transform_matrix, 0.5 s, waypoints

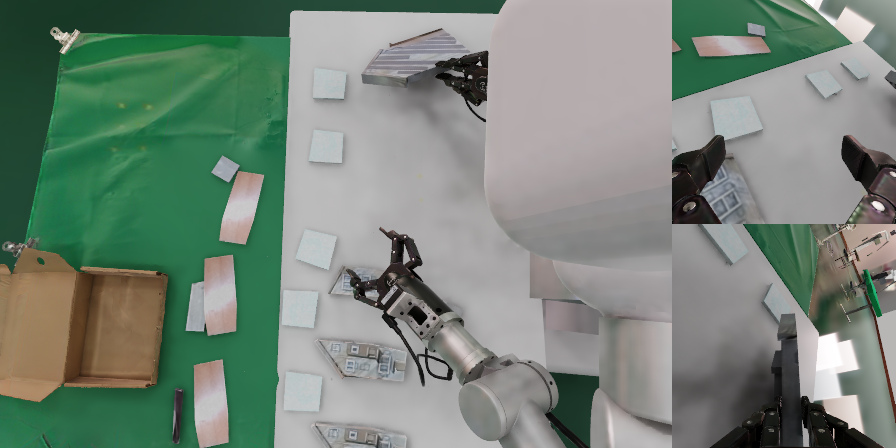R 84 -430 101, 72 -46 -51, 22 -55 81, 22. L 230 -5 132, 52 -59 -62, -54 -79 29, 99. Camera 279 105 990, 2 -18 -98, -100 -9 0
right matrix: 0.655 0.223 0.722 0.084 0.697 -0.548 -0.463 -0.430 0.293 0.806 -0.514 0.101; gripper: 0.022
left matrix: 0.661 -0.538 0.523 0.230 -0.180 -0.790 -0.586 -0.005 0.729 0.293 -0.619 0.132; gripper: 0.099

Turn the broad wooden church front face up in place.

right matrix: 0.708 0.322 0.629 0.108 0.555 -0.804 -0.213 -0.483 0.437 0.500 -0.748 0.149; gripper: 0.036
left matrix: 0.553 -0.644 0.529 0.213 -0.245 -0.732 -0.635 -0.009 0.796 0.222 -0.563 0.152; gripper: 0.100
